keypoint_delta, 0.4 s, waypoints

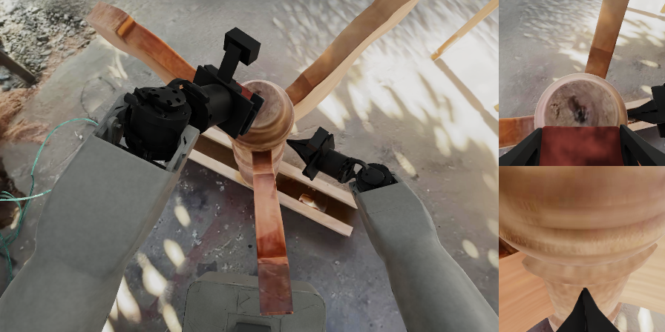R 75 623 205, -76 35 55, 58 0 81, 0. L -26 421 232, 44 71 55, 78 1 -62, 62. Camera 1260, -4 97 23, 100 5 0

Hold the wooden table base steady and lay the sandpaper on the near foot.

R495498501500498499500498499 L506468373513502435574502459
